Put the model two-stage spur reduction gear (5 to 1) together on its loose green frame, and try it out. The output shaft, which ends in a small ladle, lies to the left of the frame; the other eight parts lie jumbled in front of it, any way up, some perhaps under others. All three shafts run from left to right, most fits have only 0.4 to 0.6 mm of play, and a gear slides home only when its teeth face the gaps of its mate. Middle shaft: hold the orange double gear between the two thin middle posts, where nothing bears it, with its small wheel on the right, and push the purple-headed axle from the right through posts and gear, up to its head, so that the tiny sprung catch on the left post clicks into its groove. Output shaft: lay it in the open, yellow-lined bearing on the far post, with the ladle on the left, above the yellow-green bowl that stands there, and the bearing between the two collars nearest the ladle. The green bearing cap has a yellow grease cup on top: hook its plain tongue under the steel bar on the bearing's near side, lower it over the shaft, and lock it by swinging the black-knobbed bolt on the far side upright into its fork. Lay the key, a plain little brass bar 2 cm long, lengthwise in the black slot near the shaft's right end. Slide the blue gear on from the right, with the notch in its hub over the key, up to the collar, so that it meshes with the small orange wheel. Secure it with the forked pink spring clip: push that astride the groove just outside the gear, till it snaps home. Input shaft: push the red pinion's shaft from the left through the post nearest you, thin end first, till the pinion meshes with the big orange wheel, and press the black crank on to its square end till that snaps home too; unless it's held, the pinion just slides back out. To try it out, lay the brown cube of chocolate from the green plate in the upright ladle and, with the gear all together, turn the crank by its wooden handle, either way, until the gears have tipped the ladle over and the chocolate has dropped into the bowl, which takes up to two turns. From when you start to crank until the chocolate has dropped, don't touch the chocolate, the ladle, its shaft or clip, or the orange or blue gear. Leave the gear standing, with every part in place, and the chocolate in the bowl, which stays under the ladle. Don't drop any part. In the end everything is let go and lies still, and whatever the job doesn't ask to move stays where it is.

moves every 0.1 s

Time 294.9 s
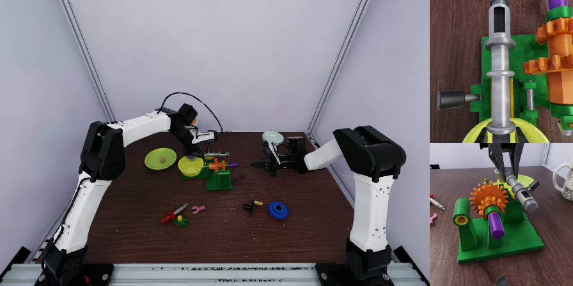C539 R538643389403522511511500599000 L488641400551585512507510401022

L501509501
L501512500
L500512499
L500508500
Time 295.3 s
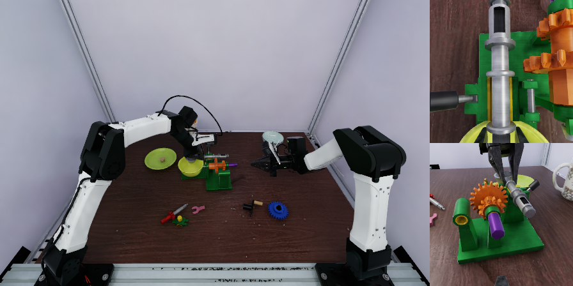C539 R538643389403522511511500599000 L488645400550586511507509401022

L501505501
L501502501
hold
hold
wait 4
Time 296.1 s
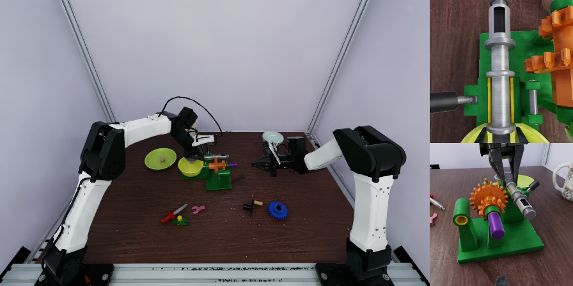C539 R538643389403522511511500599000 L488645400551585512507510401022

L500501500499500500514
L500501500499500500509
L500501500499500500508
hold
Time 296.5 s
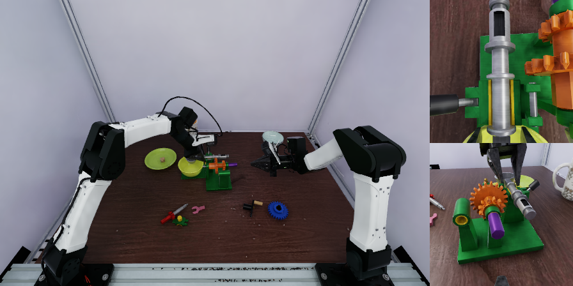C539 R538643389403522511511500599000 L489645400552585512507510401031

L497501498
L496500498
L492496495498500502500
L488491493497500503500
L481480490497501503500
L475470488497501503500
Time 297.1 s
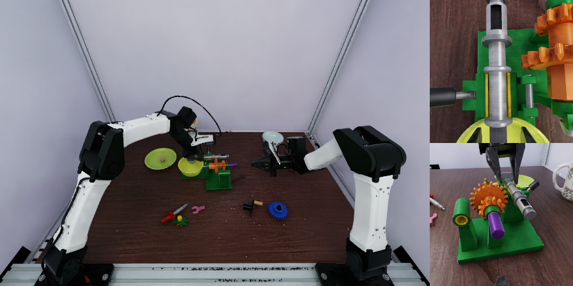C539 R538643389403522511511500599000 L486644399550586510506508401031

L473463481499508503500
L472460474501514504500
L476471453501527506505
L479483434500537508505
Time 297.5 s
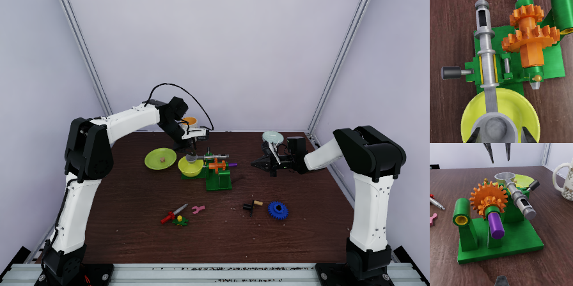C539 R538643389403522511511500599000 L480631394551586508494513401034

L479502417498545509500
L477518407496549510500
L477530405493549508500
L477535408493547506500
